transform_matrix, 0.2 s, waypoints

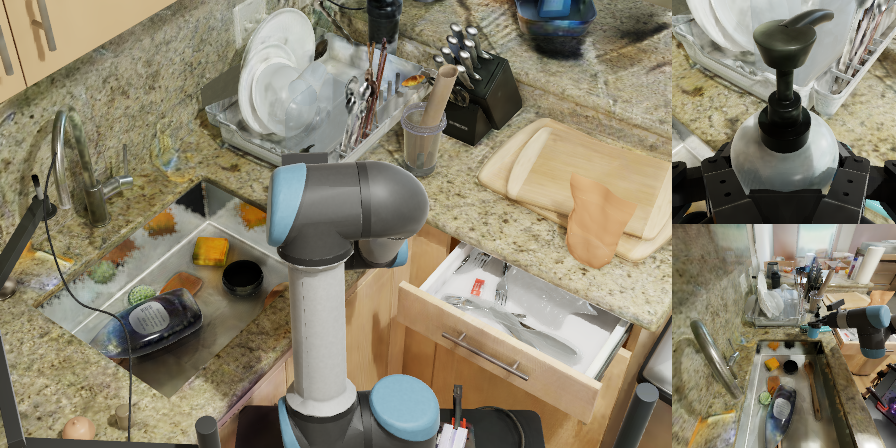R 574 189 294, 84 5 -55, 6 -100 0, 58. Camera -903 99 1563, 73 1 -68, 2 -100 0
matrix: 0.547 0.060 0.835 0.574 0.034 -0.998 0.049 0.189 0.837 0.001 -0.548 0.294; gripper: 0.058

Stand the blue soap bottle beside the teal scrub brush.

matrix: 0.533 -0.158 0.831 0.524 -0.087 -0.987 -0.132 0.099 0.842 -0.002 -0.540 0.274; gripper: 0.019
